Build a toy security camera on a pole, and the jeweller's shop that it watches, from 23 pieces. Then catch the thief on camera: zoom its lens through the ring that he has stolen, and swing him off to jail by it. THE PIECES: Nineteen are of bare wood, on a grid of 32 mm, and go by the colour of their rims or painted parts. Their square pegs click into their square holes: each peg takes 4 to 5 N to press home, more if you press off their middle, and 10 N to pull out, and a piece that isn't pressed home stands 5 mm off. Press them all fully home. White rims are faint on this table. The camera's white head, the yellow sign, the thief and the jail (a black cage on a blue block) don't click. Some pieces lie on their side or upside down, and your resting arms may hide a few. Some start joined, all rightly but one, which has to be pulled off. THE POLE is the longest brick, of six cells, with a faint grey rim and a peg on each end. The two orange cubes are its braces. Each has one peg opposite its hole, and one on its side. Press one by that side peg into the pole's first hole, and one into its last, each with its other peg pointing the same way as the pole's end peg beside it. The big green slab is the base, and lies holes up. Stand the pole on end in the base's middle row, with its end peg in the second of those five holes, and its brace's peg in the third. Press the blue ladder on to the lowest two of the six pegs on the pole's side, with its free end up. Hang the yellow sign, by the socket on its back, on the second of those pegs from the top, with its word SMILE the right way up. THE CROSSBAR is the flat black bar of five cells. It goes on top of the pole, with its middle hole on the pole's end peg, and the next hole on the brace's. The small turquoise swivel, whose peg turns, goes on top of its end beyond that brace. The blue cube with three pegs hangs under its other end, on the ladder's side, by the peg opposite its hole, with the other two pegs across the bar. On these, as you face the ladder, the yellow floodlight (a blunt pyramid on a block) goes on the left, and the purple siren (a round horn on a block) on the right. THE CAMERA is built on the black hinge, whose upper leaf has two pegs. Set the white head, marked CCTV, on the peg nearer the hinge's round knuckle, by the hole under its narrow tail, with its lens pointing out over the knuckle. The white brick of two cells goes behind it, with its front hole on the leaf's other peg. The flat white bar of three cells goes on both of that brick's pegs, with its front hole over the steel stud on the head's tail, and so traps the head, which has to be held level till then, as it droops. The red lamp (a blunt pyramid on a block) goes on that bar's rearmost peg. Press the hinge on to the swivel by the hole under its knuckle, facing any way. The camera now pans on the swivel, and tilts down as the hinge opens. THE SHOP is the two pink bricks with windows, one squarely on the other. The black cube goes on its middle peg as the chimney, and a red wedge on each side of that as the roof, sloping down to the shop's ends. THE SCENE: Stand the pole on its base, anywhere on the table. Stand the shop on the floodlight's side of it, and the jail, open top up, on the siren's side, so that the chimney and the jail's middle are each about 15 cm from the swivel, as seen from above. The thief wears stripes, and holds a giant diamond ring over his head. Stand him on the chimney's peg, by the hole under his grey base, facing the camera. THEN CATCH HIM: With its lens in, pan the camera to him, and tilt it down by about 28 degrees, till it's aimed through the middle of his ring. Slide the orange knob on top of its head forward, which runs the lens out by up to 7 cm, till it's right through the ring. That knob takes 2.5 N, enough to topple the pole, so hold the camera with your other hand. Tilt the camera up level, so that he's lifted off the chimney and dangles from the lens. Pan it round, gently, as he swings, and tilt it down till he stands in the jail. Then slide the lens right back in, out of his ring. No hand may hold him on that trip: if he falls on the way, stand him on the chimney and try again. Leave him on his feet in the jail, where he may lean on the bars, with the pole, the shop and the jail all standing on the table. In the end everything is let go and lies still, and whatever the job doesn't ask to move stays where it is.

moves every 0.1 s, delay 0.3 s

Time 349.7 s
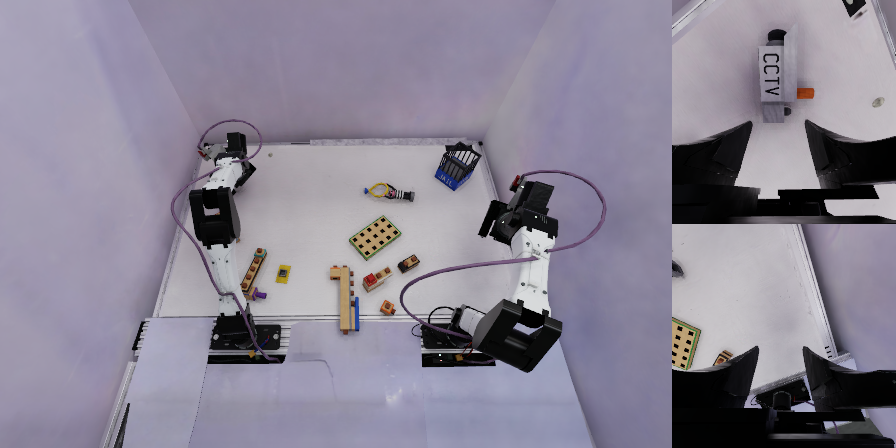C559 R612698356523583550591500458070 L402729429451577540555491583080

L493510504
L493511503
L493511503
L495508503
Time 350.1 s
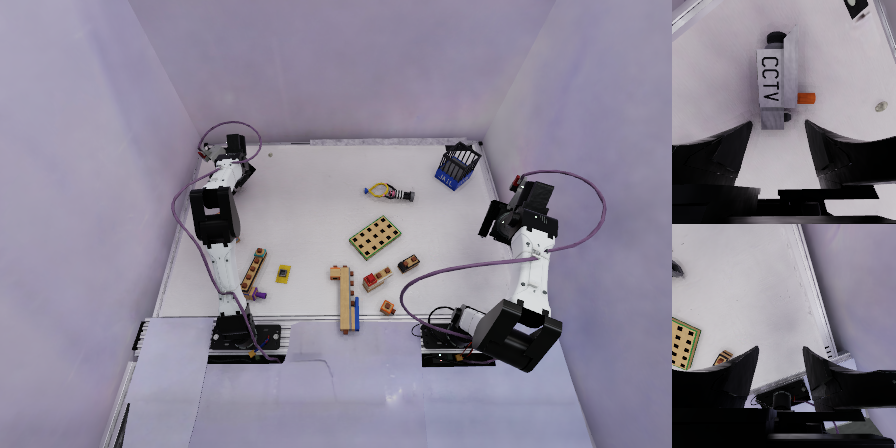C559 R612698356523583550591500458070 L401730431450577541555491583080

L496504502
L497502502
L498501502
L498501501
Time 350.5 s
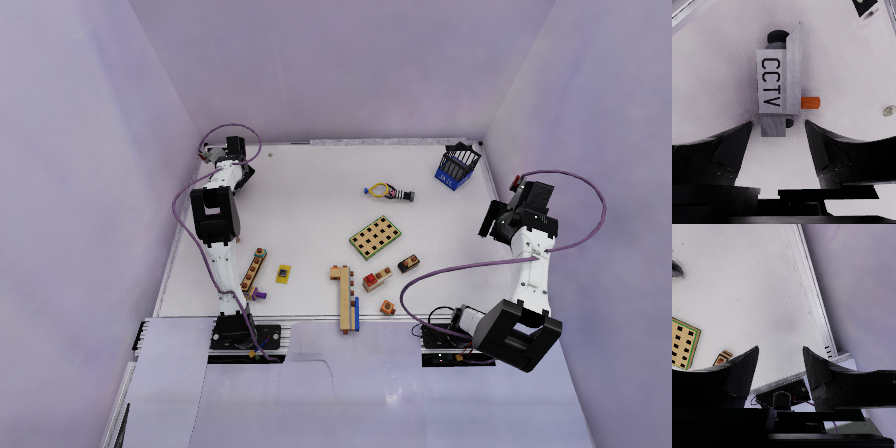C559 R612698356523583550591500458070 L400733431450577541554491583080

L498501501
L498501501
L498502501
L498502501
L498501501
L498502501
L498502501
L498502500
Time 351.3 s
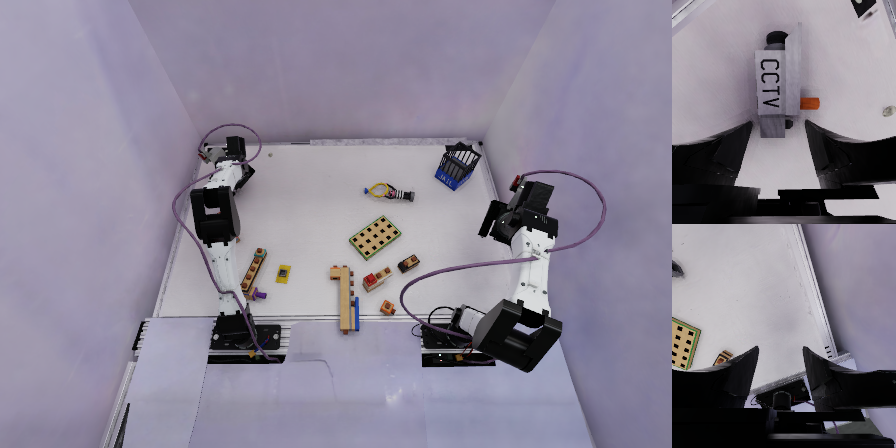C559 R612698356523583550591500458070 L400733431450576541555491583080

L498502501
L498501501
L498501501
L498501501
L498501501
L498501501
L498501501
hold
L500498502
L500497502
L500497502
L501497502
